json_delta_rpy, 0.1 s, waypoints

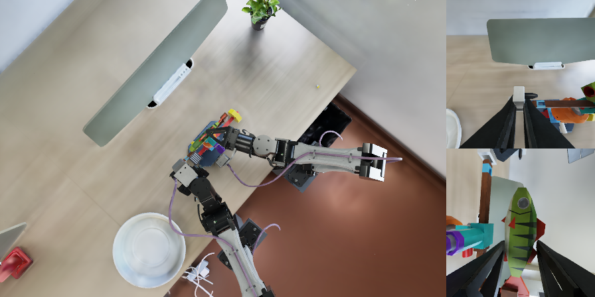R 360 -26 310, 91 39 -9, 6 8 99, 47. L 373 123 269, 89 -5 -46, -5 -100 2, 10. Camera 240 50 1176, 7 -7 -100, -75 -66 0

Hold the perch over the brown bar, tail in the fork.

{"right": {"position": {"x": -0.1, "y": -0.9, "z": -6.0}, "rotation": {"roll": -0.7, "pitch": 0.5, "yaw": 0.3}, "grip": 0.04}, "left": {"position": {"x": -0.5, "y": 0.7, "z": -0.5}, "rotation": {"roll": -0.1, "pitch": -0.4, "yaw": -0.2}, "grip": 0.00}}
